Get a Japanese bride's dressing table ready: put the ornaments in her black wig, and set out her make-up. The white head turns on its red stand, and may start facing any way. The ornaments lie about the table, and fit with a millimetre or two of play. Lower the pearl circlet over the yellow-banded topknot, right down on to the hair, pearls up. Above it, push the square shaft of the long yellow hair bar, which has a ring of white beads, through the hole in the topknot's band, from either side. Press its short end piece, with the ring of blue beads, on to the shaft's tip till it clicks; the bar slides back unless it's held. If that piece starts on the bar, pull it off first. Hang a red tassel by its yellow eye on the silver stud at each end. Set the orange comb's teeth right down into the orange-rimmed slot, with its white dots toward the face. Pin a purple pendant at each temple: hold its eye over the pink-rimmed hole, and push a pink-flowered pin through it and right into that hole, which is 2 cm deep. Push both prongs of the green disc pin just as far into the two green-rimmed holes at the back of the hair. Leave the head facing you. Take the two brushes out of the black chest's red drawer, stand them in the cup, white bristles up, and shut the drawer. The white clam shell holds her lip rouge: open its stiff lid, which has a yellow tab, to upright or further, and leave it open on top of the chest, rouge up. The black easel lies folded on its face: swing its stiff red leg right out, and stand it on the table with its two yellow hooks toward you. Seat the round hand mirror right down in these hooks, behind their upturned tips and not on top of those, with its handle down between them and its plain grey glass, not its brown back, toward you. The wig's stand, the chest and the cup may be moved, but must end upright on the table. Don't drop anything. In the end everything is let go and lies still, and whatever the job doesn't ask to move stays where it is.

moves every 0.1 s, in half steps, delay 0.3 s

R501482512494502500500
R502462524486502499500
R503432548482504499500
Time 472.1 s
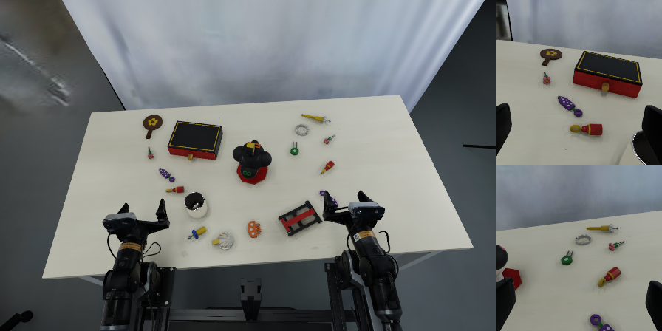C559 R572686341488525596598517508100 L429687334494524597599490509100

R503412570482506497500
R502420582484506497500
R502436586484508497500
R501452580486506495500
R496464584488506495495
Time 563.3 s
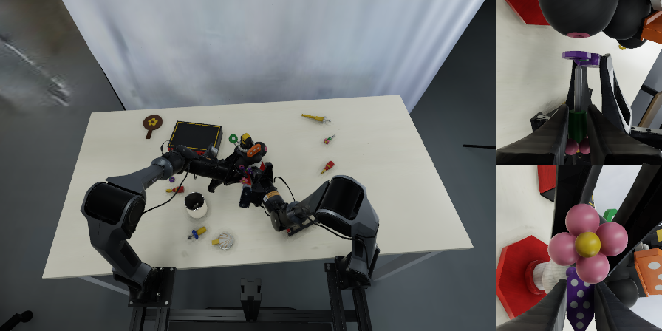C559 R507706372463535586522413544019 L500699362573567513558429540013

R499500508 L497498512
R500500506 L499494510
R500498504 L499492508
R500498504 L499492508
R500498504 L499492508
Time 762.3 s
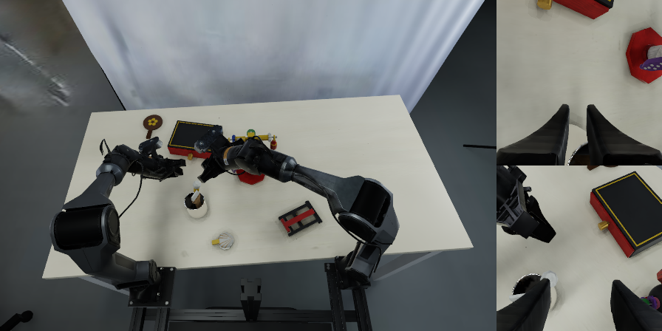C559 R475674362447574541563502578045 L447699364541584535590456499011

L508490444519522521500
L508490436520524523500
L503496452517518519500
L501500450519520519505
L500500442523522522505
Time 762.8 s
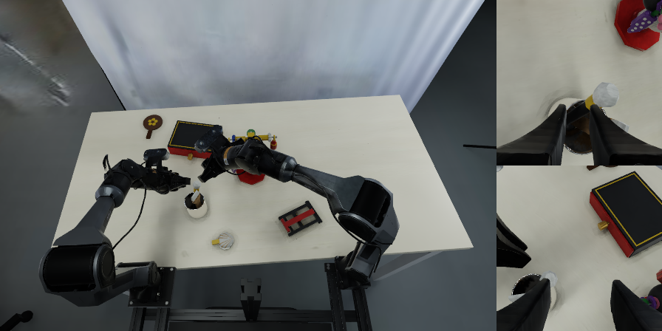C559 R475674362447574541563502578045 L451696353537585538593467481016

L499504430528528524500
L497508428528530526500
L494514435528530526500
L492518441530530524500
L497522454523530522506
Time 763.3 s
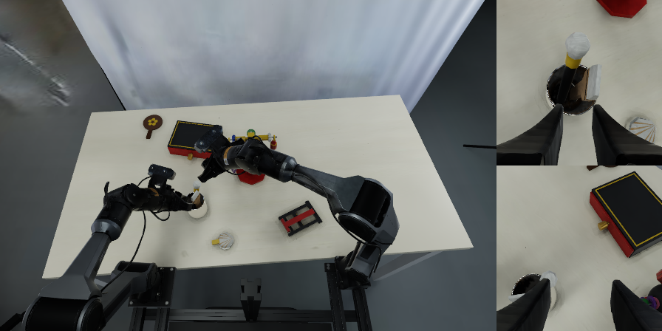C559 R475674362447574541563502578045 L454695339534583543590483461020

L504526464515532521506
L515526479505534518506
L525528488495534518500
L531530490489536519500
L533532492487538521500
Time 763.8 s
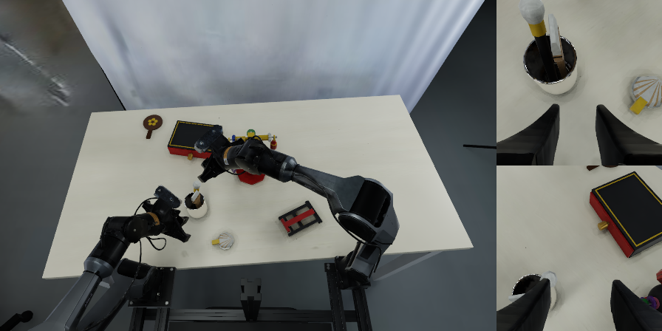C559 R475674362447574541563502578045 L456699327534582546577503436027

L534528494489538519500
L536530494491538519500
L537532490491538519507
L535532490493536520507
L524522498497526514500
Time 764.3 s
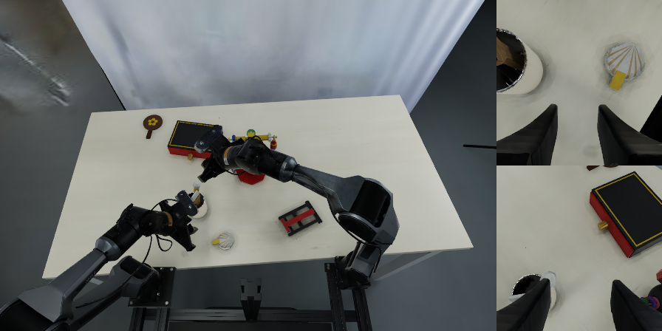C559 R475674362447574541563502578045 L462705322534590526558502418029

L520520499499522512500
L518520499499520510500
L518518499499520510500
L516516501499518508500
L512510505502512506500
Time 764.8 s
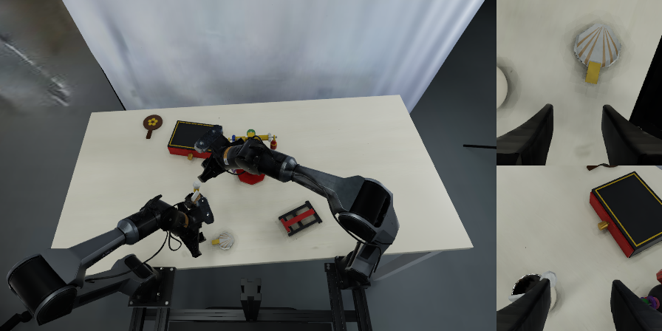C559 R475674362447574541563502578045 L468712318527596511538500408035

L510508505504510504500
L510508505504510504500
L510510503502510506500
L510512503502510506500
L510510505502508504500
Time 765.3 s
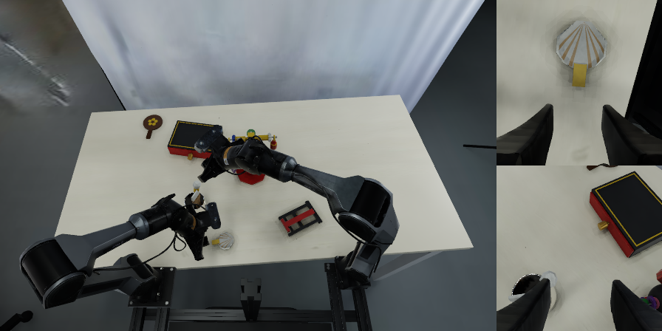C559 R475674362447574541563502578045 L470714316523597505528499404035

L506506506504506502500
L503502510
L503500512
L503500512
L503500512
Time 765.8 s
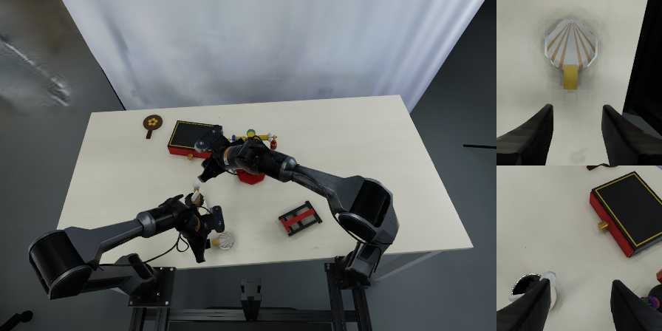C559 R475674362447574541563502578045 L471716315520598502523498403035

L503500508
L502500504
hold
hold
hold
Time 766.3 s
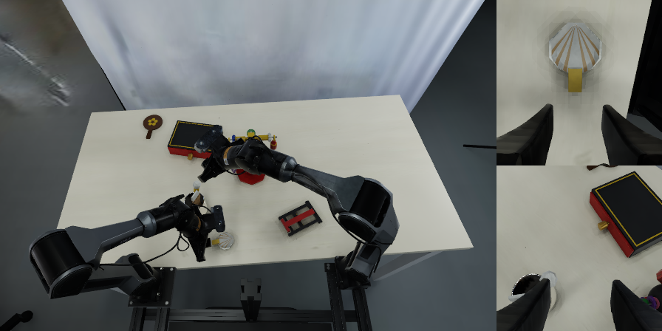C559 R475674362447574541563502578045 L472716316520598504521500402035

hold
L504516502
L506530502
L508544503
L508554499
L506554494496498500496
